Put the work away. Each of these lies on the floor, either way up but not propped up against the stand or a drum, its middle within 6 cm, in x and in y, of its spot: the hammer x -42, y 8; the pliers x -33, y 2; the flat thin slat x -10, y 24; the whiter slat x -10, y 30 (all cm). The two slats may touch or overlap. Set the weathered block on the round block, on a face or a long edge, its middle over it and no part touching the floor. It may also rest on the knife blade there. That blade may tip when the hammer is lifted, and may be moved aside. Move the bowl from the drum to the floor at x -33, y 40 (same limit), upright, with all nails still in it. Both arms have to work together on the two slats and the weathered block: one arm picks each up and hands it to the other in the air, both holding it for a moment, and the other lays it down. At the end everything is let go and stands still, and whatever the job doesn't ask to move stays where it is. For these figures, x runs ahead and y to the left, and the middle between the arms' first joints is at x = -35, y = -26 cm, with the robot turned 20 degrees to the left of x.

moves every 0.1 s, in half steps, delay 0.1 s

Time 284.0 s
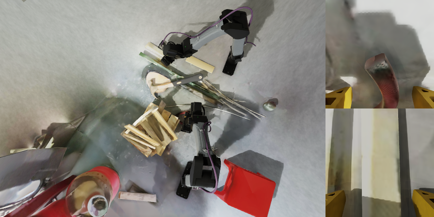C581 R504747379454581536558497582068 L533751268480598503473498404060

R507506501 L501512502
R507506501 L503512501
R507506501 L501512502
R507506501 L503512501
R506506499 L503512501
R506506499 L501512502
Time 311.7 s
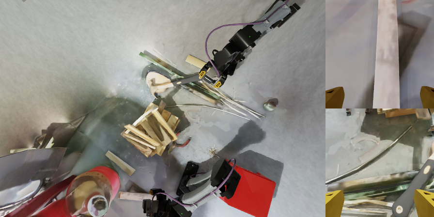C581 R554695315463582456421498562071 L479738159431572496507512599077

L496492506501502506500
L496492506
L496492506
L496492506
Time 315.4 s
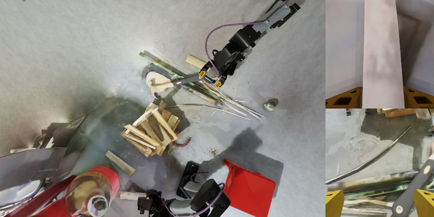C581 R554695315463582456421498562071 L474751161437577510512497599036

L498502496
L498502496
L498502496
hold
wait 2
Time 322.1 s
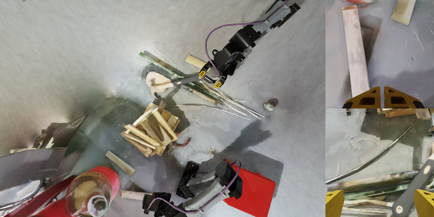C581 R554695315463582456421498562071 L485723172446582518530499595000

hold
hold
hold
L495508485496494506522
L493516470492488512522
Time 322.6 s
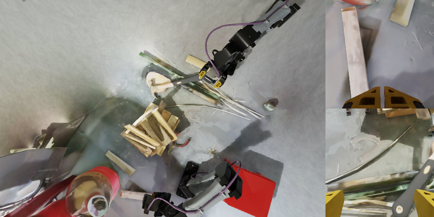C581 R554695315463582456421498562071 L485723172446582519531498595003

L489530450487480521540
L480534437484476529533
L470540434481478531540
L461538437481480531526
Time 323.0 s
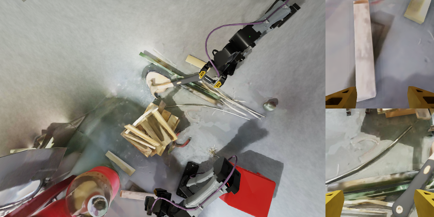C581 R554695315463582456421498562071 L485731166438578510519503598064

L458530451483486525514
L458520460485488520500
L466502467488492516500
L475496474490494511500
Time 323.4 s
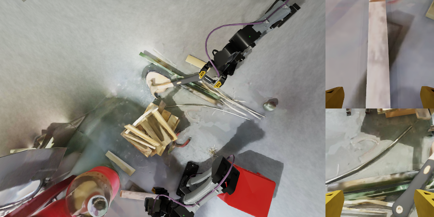C581 R554695315463582456421498562071 L481737162431572503514509599077

L484494479492494506500
L491496484493494503500
L494500487495496502500
L497502488496496500500
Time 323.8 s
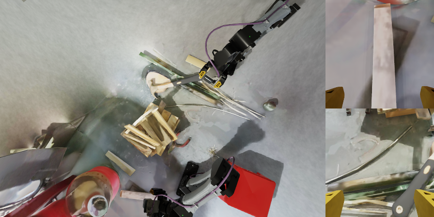C581 R554695315463582456421498562071 L480736161429571502513511599077

L497504488496496500500
L498504490
L497502488496496500500
L498504490
L498504490
L498502490496496500500
L498504490
L498504490
L498504490
L498504490
L498504490
L498504490
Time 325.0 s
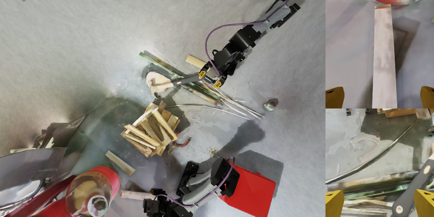C581 R554695315463582456421498562071 L479736160429570501513511598077

L499502492
L499500494
L500500496
hold
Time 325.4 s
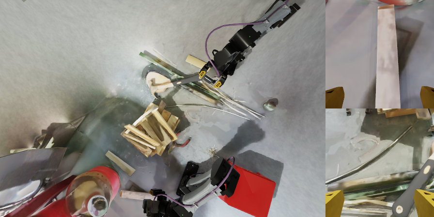C581 R554695315463582456421498562071 L479736159429570500512513598077

hold
L489520500506502495500
L476538506514504492500
L473550508517506488500
L474546505514504492500
L480534496509500496500
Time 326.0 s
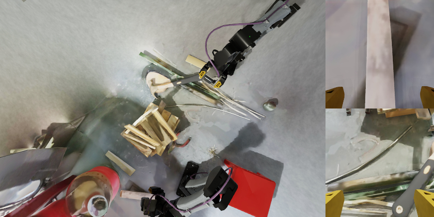C581 R554695315463582456421498562071 L477744162435575509516502599077

L484528494505500498500
L489528496506500495500
L493528499506500495500
L496518500
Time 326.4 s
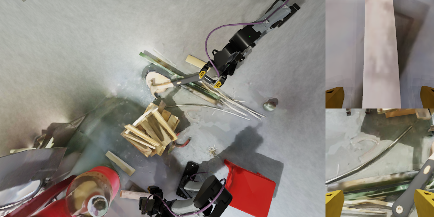C581 R554695315463582456421498562071 L476750161438578512515497599077

L496506500
L501504502502500499460
L502504504502500499460
L502504505504500498460
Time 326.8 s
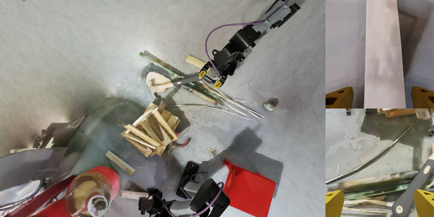C581 R554695315463582456421498562071 L475751161438577512515497599048

L502504505503500497462
L502504505503500497465
L502504504503500497465
L503504503503502497465
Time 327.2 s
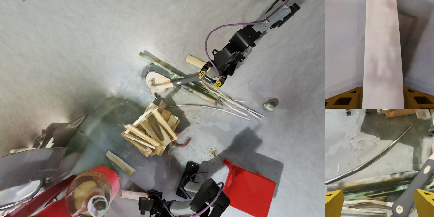C581 R554695315463582456421498562071 L475751161438577512515497599036

L503504503
L503504503
L504504505
L504504505
L504504505
L504504505
L503504503
L503504503
L512482508
L523462512
L536428517
L543402518501504502490
L541380538500520504490
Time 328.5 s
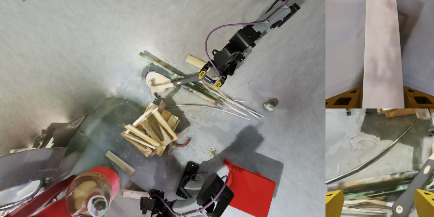C581 R554695315463582456421498562071 L478746162439578512515496599036

L544374568503536503490
L544376599510552502490
L547378615512560501490
L547380624514566502490
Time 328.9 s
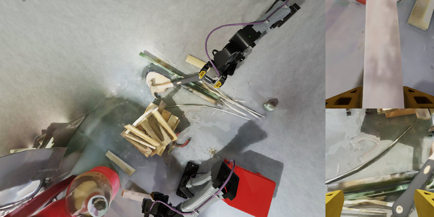C581 R554695315463582456421498562071 L482726167439577517528501596036

L547378630514568502490
L548376632512568503490
L551376633514568502490
L551382633513564501490
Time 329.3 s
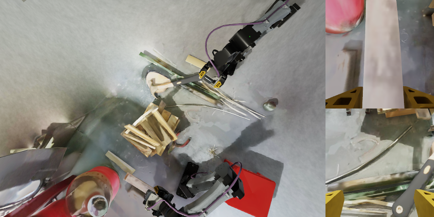C581 R554695315463582456421498562071 L486705185447576538561502579036

L553386632514562498490
L553394632514560496490
L550400627511554491490
L545408625508548488490
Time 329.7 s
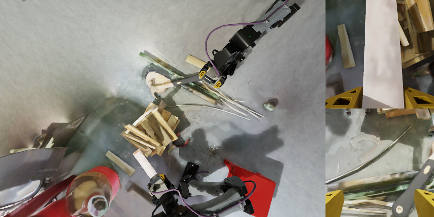C581 R554695315463582456421498562071 L491690204462574555584504553036

L541416620501542488490
L538436619498540490490
L535450618497540493490
L535474618497542497490
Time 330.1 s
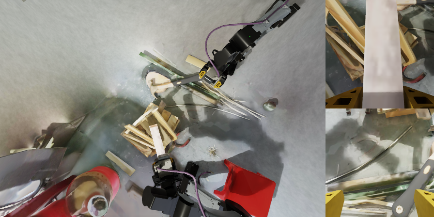C581 R554695315463582456421498562071 L499679226488576563598498520036

L534490620499544503490
L540518618501546506490
L545526616506548508490
L547544610510550508490
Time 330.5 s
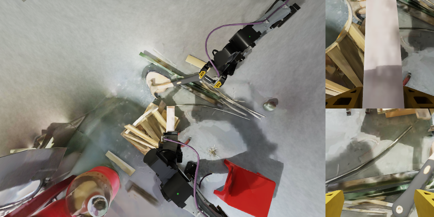C581 R554695315463582456421498562071 L508682246511581558599494490036

L548566608510550507490
L549576605510552507490
L553572608514554507490
L556564611516552506490
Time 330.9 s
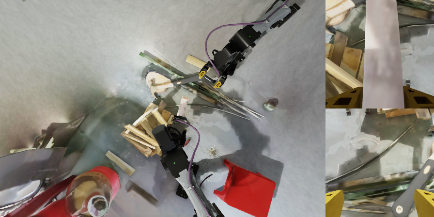C581 R554695315463582456421498562071 L517696261526583550593492465036

L563558610517552503490
L562542604518540501490
L560528594518530501490
L549504579520518500490
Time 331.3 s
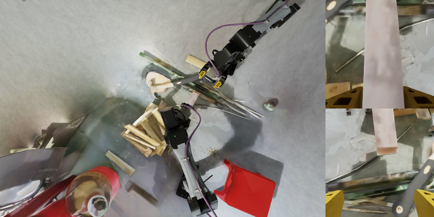C581 R554695315463582456421498562071 L527710275536583542583492444036

L540490570519510498490
L522478549517504499490
L510472537514500498490
L502468528513500499490
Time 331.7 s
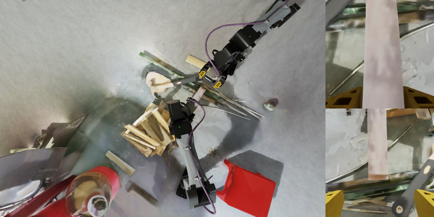C581 R554695315463582456421498562071 L533714282539582541579494439036

L502468523513500499490
L501470522511500500490
L502474519511500500490
L502474519511500500490
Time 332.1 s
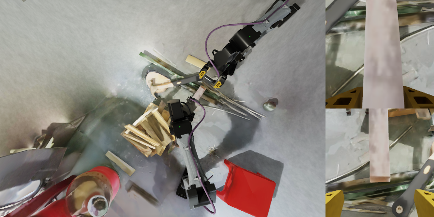C581 R554695315463582456421498562071 L533714283538582543579495439036

L502474519511500500490
L502474519510500498490
L501474517510500498490
L503476516508500499490
L504478514508500499490
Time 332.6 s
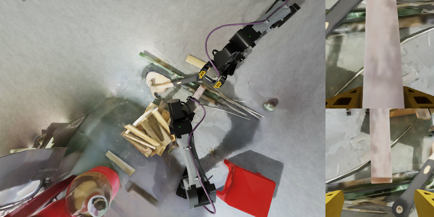C581 R554695315463582456421498562071 L532713284538582544579495439036

L503480512508500499490
L503480512508502499490
L503480512508502499490
L503480512506502499490
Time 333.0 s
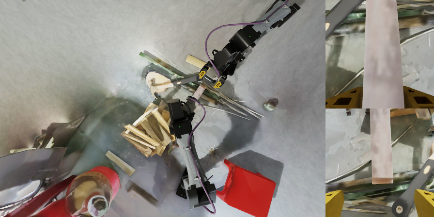C581 R554695315463582456421498562071 L532713284538581544579496439036

L503480512506502499490
L503480512506502499490
L504484509506502499490
L504484509506502499490
L503486507
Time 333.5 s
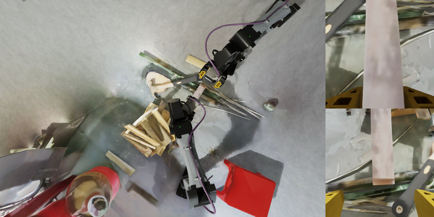C581 R554695315463582456421498562071 L532712285538581545579496439036

L503486507
L503486507
L503486507
L503488507
L504490505
L503494503
L503494501
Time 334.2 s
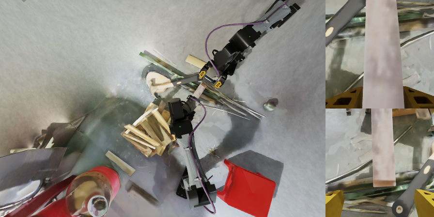C581 R554695315463582456421498562071 L532711285538581546579497439036

L503494501
R486516489 L503494501
R474530477498498501500 L503494501
R459546463 L503494501
R454556455497496503500 L503494501
R455548454496496506500 L503496501
R461538456493496510500 L503496501
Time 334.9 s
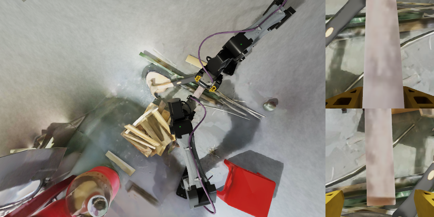C581 R549704311465583457421498562071 L533711286538580546579497439036

R468528462493496510500 L503496501
R473526464493496510500
R481518473494496507500
R489510481496496506500
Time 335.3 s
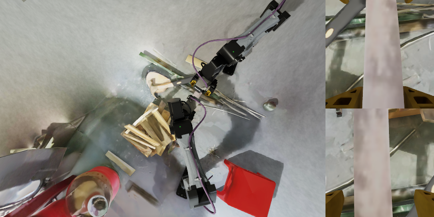C581 R545708308463582456421498562071 L533711286538580546579497439036

R494502487496498506460
R497502488497498503460
R498504490499498503460
R493504494500500504465 L504498498
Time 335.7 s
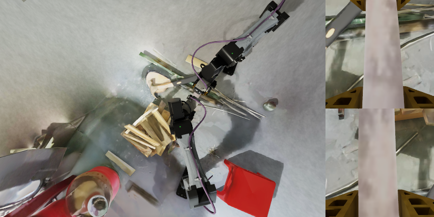C581 R545708306464581454421498561035 L532711286538580546579498439036

R493504494500500504465 L504498498
R493504494500500504465 L504498498
R493504494
R493504494
R493504494
R493504494
R493504494
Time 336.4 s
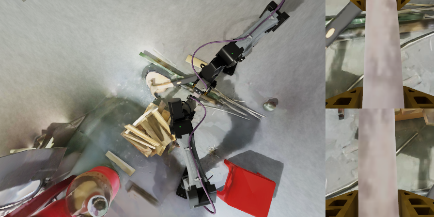C581 R545708306464581454420498561035 L532711286538580546579498439036

R496502495
R496500495 L502496499
R497500497 L503496501
R495500498 L503496501
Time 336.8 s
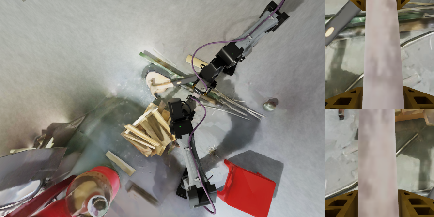C581 R545709306463581454420498561035 L532711286538581546579497439036

R495500498 L503496501
R495500498 L503496501
R495500498 L503496501
R495500498 L503496501
R495500498 L503496501
R495498498 L503496501501500497534
R495498498 L503496501501500497534
R495498498 L501498502502500499529
R501494502 L490506498497496503500
R503490501 L484510494494494507500
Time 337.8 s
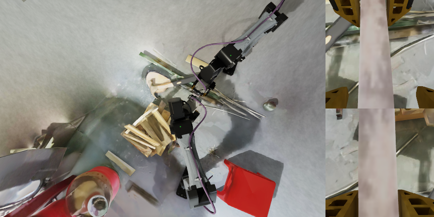C581 R544710305463581454420497561035 L535709287543577547577496437068

R503490503 L483512492493494510500
R516492521 L476492485493492510500
R529496540 L470472476493492510500
R536496571498510501490 L456456476490496516500
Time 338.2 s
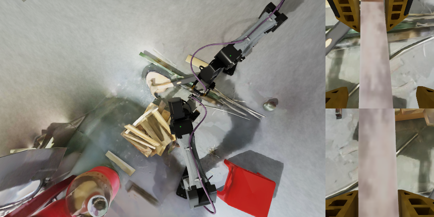C581 R545713307464582456420497560035 L535706288543576549577497436068

R535482592495520504490 L447452475484502523500
R517474615495538504490 L440494494477506532500
R505480627496552502490 L441554509468508536500
R498494637498562496490 L442612517458510543500
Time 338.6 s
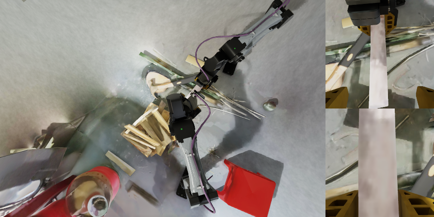C581 R548713319457580459427496568035 L532691291541574554573508433068

R502504642499566494490 L442626522458510547500
R504506641500568491490 L441608524466512552500
R506504640499568492490 L444590527474514554500
R505502638499568494490 L442588528478516554500
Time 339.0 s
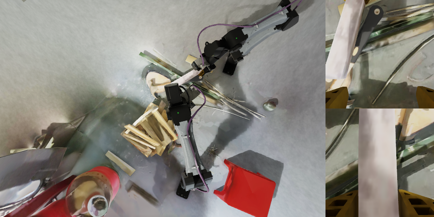C581 R545715343446581477456496590035 L527701300531584544564516425068

R508504639498568495490 L438592528478514554500
R510504634498566495490 L437596526478516554500
R512504628498564495490 L437594531481516555500
R511502611498558495490 L432598544487522559500
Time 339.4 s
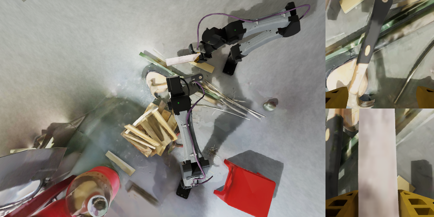C581 R543717363442582495486496599035 L524707308521588542553526419068

R511502598496552495490 L429604556492526565500
R511502578497544497490 L428610563496526563500
R508502567497538497490 L431612562498522560500
R507498545497528499490 L438604548495512548500
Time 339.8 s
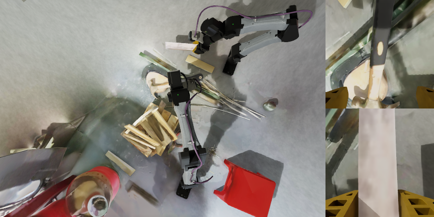C581 R544718378445583509511496599035 L519717318510590543533538414068

R504494533498520501490 L445594534495504537500
R503490525499516503490 L452576515491498528500
R503488525497516503490 L458564499486494524500
R503488521497514503490 L460560489485492520500
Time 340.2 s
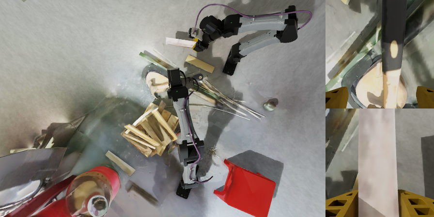C581 R544719382447584513518496598035 L517722325504588547523545414068

R502486514497512503490 L463560486482490519500
R501486508499508503490 L462560484481490517500
R503486507499508503490 L464562483481490517500
R503484507499508503490 L464562483481490517500
